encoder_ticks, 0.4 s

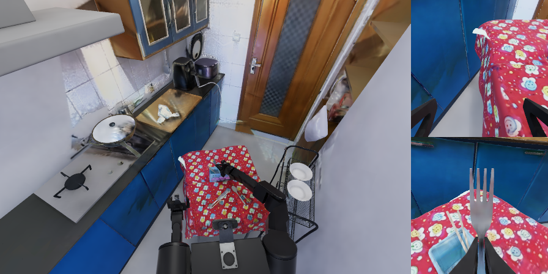R joints -56 23 72 -57 -52 12 1, 645 -50 154, 68 67 -28, 72 -69 11, 7. L joints -5 -6 1 104 6 1 -33, 438 241 97, 92 2 -39, 2 -100 0, 99. Camera -116 79 1253, 70 -4 -71, -7 -100 -1
1415,2309,2865,1401,1456,2181,2056,7,1995,1980,2059,3235,2115,2060,1676,99

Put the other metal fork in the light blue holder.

1421,2288,2873,1442,1462,2192,2037,0,1997,1980,2059,3238,2116,2060,1670,99
